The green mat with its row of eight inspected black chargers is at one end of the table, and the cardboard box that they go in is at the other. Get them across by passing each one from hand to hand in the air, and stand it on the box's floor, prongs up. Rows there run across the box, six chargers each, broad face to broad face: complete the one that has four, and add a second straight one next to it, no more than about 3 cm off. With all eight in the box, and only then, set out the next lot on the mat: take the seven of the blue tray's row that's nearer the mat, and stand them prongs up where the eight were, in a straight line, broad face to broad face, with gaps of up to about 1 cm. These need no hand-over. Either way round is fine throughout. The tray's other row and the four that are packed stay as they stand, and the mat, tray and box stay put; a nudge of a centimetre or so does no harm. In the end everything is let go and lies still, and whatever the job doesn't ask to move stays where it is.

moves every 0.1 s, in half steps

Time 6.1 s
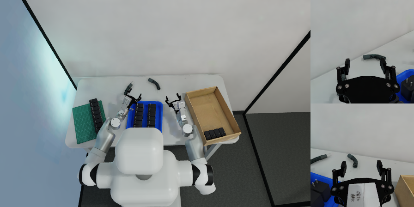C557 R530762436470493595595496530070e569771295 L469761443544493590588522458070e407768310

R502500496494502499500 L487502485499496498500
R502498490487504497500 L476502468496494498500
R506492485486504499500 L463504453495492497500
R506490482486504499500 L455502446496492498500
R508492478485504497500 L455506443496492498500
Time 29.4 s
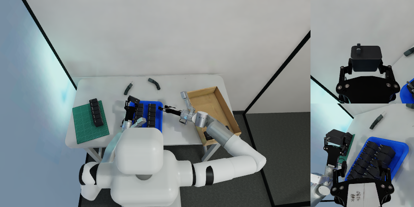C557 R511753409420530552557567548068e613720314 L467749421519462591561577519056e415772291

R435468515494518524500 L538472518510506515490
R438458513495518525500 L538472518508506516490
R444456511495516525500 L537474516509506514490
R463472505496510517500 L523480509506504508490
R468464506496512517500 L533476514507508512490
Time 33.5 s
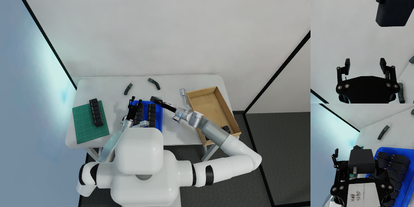C557 R505742412423522560552575540056e612724315 L474743418533457584548584524069e409770295

R570526491508486478490e519468466 L459526482487490482500
R568530488506484479490 L459524482488490479500
R569532489505484478490 L459526482488490479500
R569528489505486478490 L459526482487490482500
R569524489506486476490 L457526483487490482500
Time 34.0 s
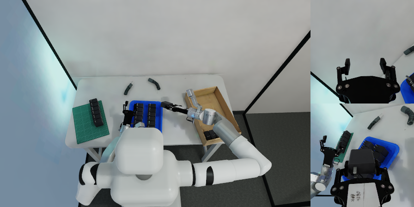C557 R523750407420535548559559555056e616715308 L463749413518462591562576519069e411770284

R568524488506484476490 L457524483488490479500
R568522488506484479490 L457524483488490479500
R569520486506486479490 L457524483488492479500
R568520485506486479490 L457524483489492481500
R567518483505484478490 L459524482487490482500
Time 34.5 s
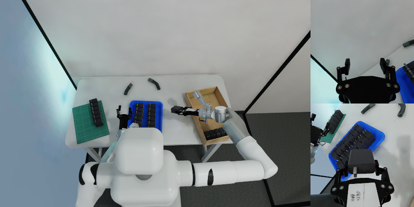C557 R540756403422549538560543567056e617710304 L453755408505470595574565517069e413768275

R568518482505484478490 L459524482486490480500
R568514482508484478490 L459524482488490479500
R568514482508484478490 L457524483489490481500
R567510480506486479490 L458524481489490481500
R567510480506486479490 L458522481489490481500
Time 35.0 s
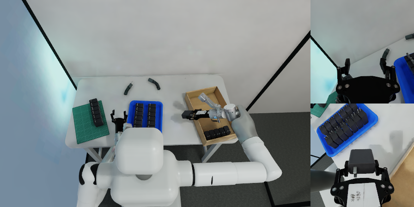C557 R557761397428563529555527579056e618706301 L443760404492480598584552518069e415766267

R569508479506484479490 L459524482486492480500
R569508479506484479490 L459524482486492480500
R568508482508484478490 L458524481489490481500
R567506480508484478490 L459524482489490481500
R568506482506484479490 L459524482487492482500
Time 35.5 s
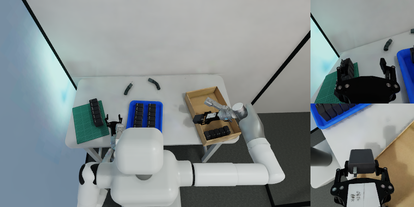C557 R574764391438575522546512588056e618703298 L433766400482493598591537519069e417763260

R570506484506484479490 L459524482487492482500
R568506488508486478490 L458524481487490482500
R569504489508484478490 L461524481488490479500
R569504489506484479490 L461524481488492479500
R570506491506484479490 L459524482487492482500
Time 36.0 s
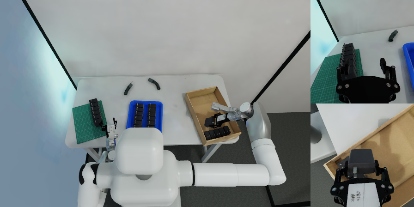C557 R592766387451585518532499595056e618701297 L423772395475507596595522523069e419760255

R570506494508484478490 L458524481487490482500
R570506496508484478490 L461524481489490481500
R571506498506484479490 L462522482490492485500
R571506501506484479490 L462522482491494489500e494488487
R568506503507484481490 L470518486492496491500
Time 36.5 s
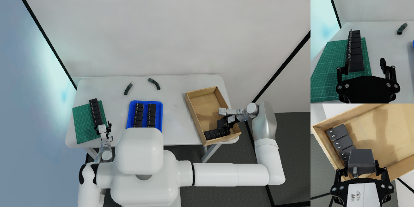C557 R611769386466593517515488598056e618702297 L414777391470519593595510528070e421757251

R565506503507486481490 L478516490495498494500
R538502502504492489490 L488508495
R531502503504490489490 L488508495496498495500
R537504503506486485490 L489510496495498494500
R531502503505492488490 L491506495
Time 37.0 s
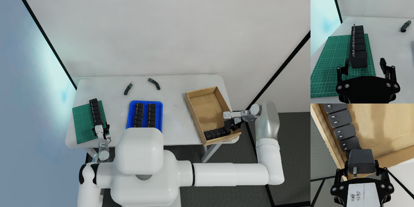C557 R622770386477596517502483598056e618702297 L411779390470523592595507530070e421756250

R523500502506490485490 L491508495496498495500
R524500501506484479490 L488510495496496493500
R510502499504490489490 L492506496
R509502498502492490490 L492506496496498495500
R516504497503490487490 L491508495496498495500
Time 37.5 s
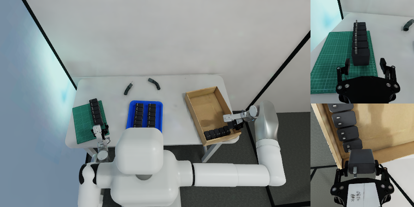C557 R626770386487597520491479597056e618701296 L409781389469527591595503532070e421756250

R514504498504488486490 L491506495496498495500
R514504498504490486490 L493510495496498495500
R513504497503490487490 L492508496496498495500
R513504497503490487490 L492510496496498495500
R509504498502492490490 L493506498
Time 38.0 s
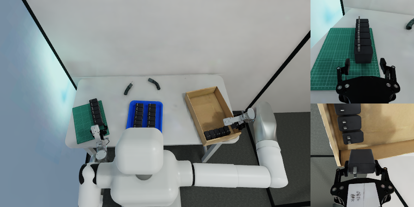C557 R630771386497597523479477595056e618699294 L407782388468530590594500533070e422756249

R503502497 L497504500
hold
hold
L499504498
L499504498
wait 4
R500518500487500497490 L498520507
R501538502475502492490 L494540515
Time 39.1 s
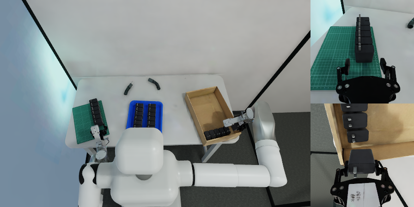C557 R632773385501598519477482596056e618700295 L406784389468531589594500534070e422757250

R492554512478502495490 L490550529499500498500
R489560512483500498490 L490550537
R493560501485500497490 L488536544
R493558495487500497490 L489528546
R496542498494500499490 L491518542
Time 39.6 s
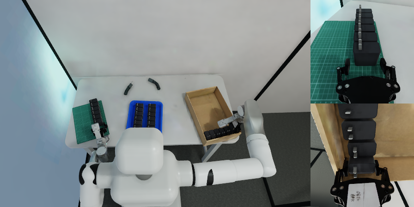C557 R631787385505600502477499597056e617710306 L403796397468532589594500534070e422763259

R498530501 L491514536
R500516500498502501514 L497506521500500500473
R498508501498500501505 L499500508501500502473
R497504503 L501498504503500500481
Re501490504 L501498502500500500487
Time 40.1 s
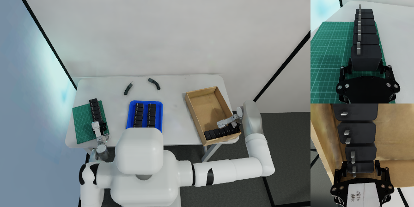C557 R630792385504600502476499597061e617711307 L401798401468532589594500534056e421765263

R498480501500500500500e503482497 L503488500504504507487
R503454503504502499500 L503478497509506514487
R499434506511508507500 L505466493510508515490
R497428505513512515500 L508458491508508516490
R484432506513518518500 L510450494510508518490
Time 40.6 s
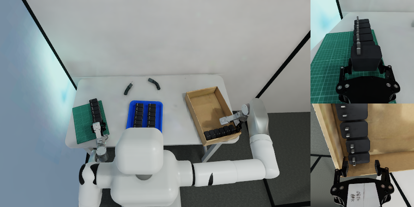C557 R629781386498600507481493598061e618706304 L402792400469523592595508530056e418763260

R465440505511520522500 L510450494510508515490
R446460504504518523500 L517454499510508515490
R439474502495518522500 L525454502511508517490
R430484501492518522500 L534460506510508515490
R433484504491518520500 L536464509510508515490
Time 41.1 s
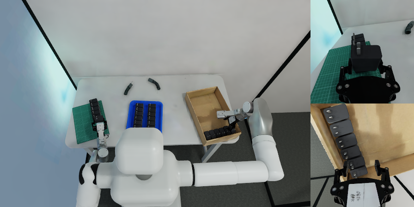C557 R613773386478597510504490599061e618701301 L407781400473511596595521524056e415761259

R430486504492518522500e499486511 L539466512510508515490
R429486505492518522500 L541468515510506515490
R429488505494518521500 L543472517510506515490
R427492503494518521500 L543474517510508512490
R428494501495518522508 L543476517510508512490
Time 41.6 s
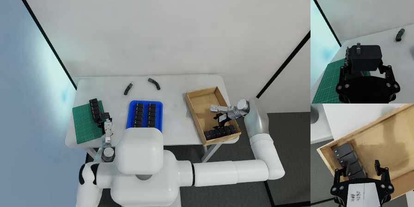C557 R594770387460591510522499597062e618700302 L417774404478500598592532521056e414763262

R429496499492518522508 L543476517510508515490
R429498499492518522506 L545478517510508515490
R427496503492518522500 L543478517510506515490
R429496502492518522500 L544480518509506514490
R430496506492518522500 L544480518509508514490
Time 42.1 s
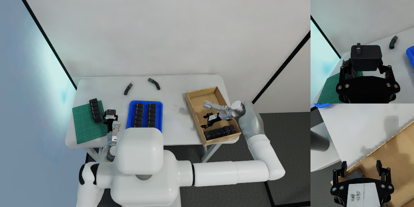C557 R576768389443581514539511592068e618700301 L428769408484490598588544518056e414765267

R430496509492518522500 L543478517509508514490
R430496509492518522500 L543478517512506514490
R428494511492516522500 L543478517512506514490
R429494512492516522500 L545480517509508514490
R430492516492518522500 L544476515510508515490
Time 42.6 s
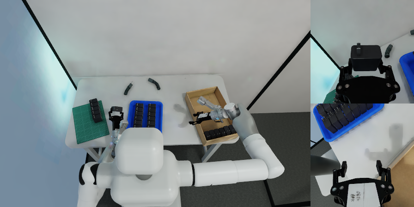C557 R558765393430569522550525583068e618700303 L438765412492480598583554517056e414768273

R432494515492518522500 L543478517510508515490
R432494515492516522500 L543478517509506514490
R430494516491516520500 L543476517509506514490
R429492518494518521500 L543474517510508515490
R429492515494518521500 L541474515510508515490
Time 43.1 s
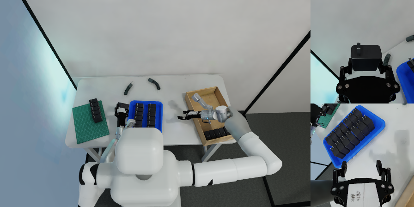C557 R541762399423555532558540571068e617701307 L448759416501473596576563517056e414770280

R431494514492516522500 L541476515510508515490
R429492515492516522500 L543476517509508514490
R429490515492516522500 L541476515509506514490
R428488513494516524500e495520525 L541472515510506515490
R429486515494516524500e493522526 L543472514510508515490
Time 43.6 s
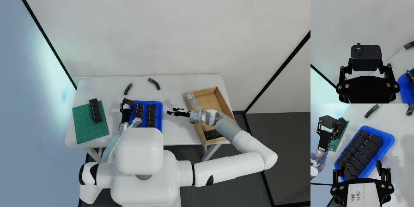C557 R524758405419540543559556558068e616703313 L459754419511466593568572518056e414771287

R428484513492516522500 L541472515510508515490
R429478515492516522500 L540474514510508515490
R429474515494516524500 L540472514509508514490
R432472512495518522500 L540472514509506514490
R432468512495518522500 L538470515510506515490
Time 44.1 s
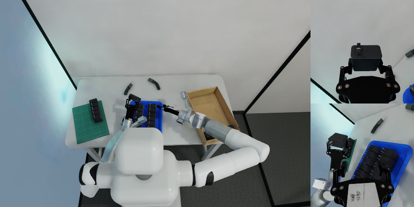C557 R508752410422526557555571544068e613707321 L468748423521461590559578520056e414772295

R435460510494516524500 L540470514510508515490e491498539
R442458509494514521500 L536470512509508514490
R461472504497508513500 L525480508506504510490
R464464504497510515500e490520516 L533474511509506514490
R464450510494516521500e487526522 L548464517511510519490
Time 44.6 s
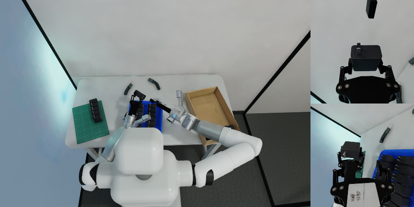C557 R498742414427516567549581533068e610710328 L477742426531459586549584522056e412771302

R461450504494516524500 L544460515514510523490
R470460502495516522500 L535466510515510521490
R482480497497508513500 L519484505509506514490
R488494495 L507494502504502505490
L503498497
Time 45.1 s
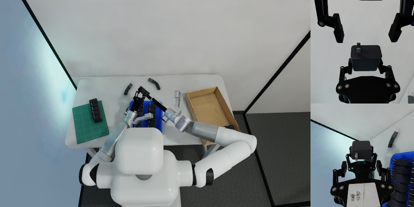C557 R494735414432510573541587527068e608714331 L482737429540457581540588526056e411770309

L503496497
L503496497
L503496497
L503496497
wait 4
R492502512
R482502525
R473502536
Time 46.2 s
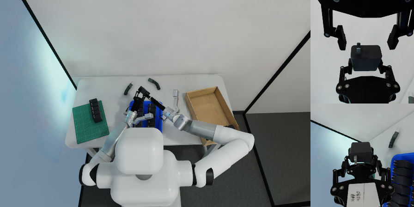C557 R491736418432510573541587526068e605715334 L483737428540457581540587527056e411770309

R467500541e469530534
R471500534e474532525
R481504524500500503500
R491504511501500502473
R495500504501500502473
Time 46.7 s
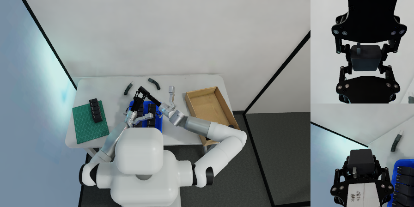C557 R486736424432509573541587527060e600719340 L483737428540457581540587527056e411770309

R498498501500500500482
R500500500500500500486
R500500500500500500486e499512496 L500500500500502500514
R500500500500500500486e499516496 L500500500500502500514
L498502501500500500512
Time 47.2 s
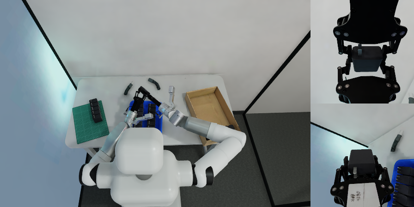C557 R486736424432509573540587527056e600721339 L483736428541456580541587527067e411770309

L496502501
R511496485503496495490 L491510489497498497500
R524494469504492489490 L485516476496498495500
R546500464504490486490 L476524465495498494500
R557506465505490488490 L468528462495496494500
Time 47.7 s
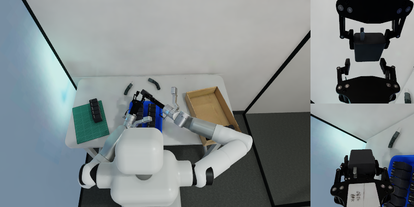C557 R491737418428513569545584531056e606717333 L480739423538456582544586526069e409770303

R563516476506490485490e538484437 L461532465494494492500
R563520481506486479490e532484442 L456532472493494488500
R565524487506482476490 L450530477487492482500
R567526493508482472490 L449530480486490477500
R567524496508482470490 L449530480485490476500
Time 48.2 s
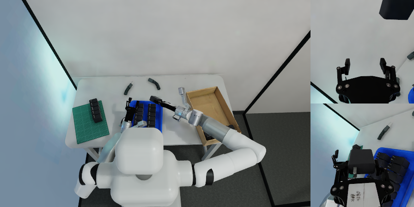C557 R506743412421524557554572544056e613712320 L468746416526459588555581521069e407769292

R564524496508480470490 L449532483484490474500
R566524497510480471490 L447528484487488475500
R566526497510480471490 L447528484487488475500
R566526497508480470490 L447528484484488474500
R566524497507480471490 L447526484484488474500
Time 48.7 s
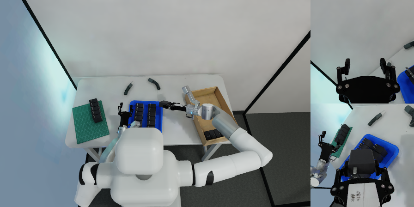C557 R519749410419540543559554560056e615708316 L456753413510467594569570518069e409769282

R564522496508480472490 L446526482487490475500
R566522495510480471490 L446528482487490475500
R565520493510480471490 L449528483485488476500
R566518495510480471490 L449526483485488476500
R566518492507480471490 L446528482487488475500
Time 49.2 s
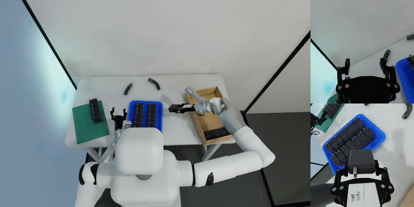C557 R536756406425560529555532577056e616705314 L441760409493480598583552517069e412767272

R566516492507480471490 L446528482485488476500
R566514492510480471490 L449528483485490476500
R565514490510480471490 L449526483487490475500
R565512487510480471490 L446528482487488475500
R565510487508480472490 L446526482485488476500
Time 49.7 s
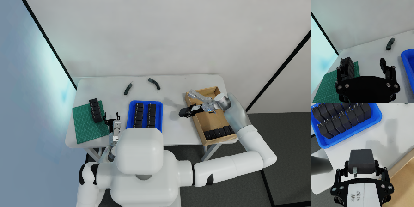C557 R552761402438576519543512589056e616703313 L428768404480496598592534520069e415764264

R565508487508480472490 L449526483485490476500
R565508487510480471490 L449526483485490476500
R565508487510480471490 L446528482485488476500
R564508486510480471490 L446526482487488475500
R562508484508480472490 L449526483488490479500
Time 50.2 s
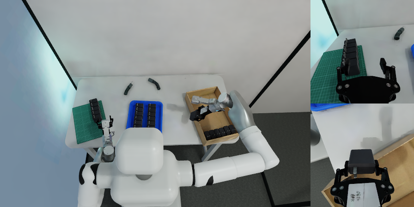C557 R568764397457589514525496597056e617701311 L416775400473515595596515525069e418762259

R560508484509480474490 L453524484490492485500
R538504492507488484490 L470514492495494491500
R530506493504488483490 L478510492496496493500
R533510493506484476490 L481512493496496493500e495496497
R525508495507488484490 L484508493496496495500
